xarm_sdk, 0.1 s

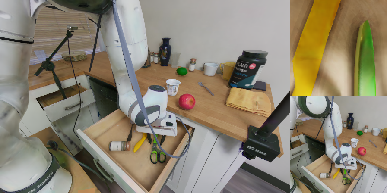R 425 -157 -179, 1 -1 -100, 48 -88 1, 45. Camera 72 -375 376, 66 54 -53, 63 -78 -1
arm.set_servo_cartesian([424.5, -157.5, -178.9, 179.3, -0.4, 28.7])
arm.set_gripper_position(483)

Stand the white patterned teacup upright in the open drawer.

arm.set_servo_cartesian([418.1, -155.4, -112.0, 180.1, 0.2, 28.8])
arm.set_gripper_position(549)
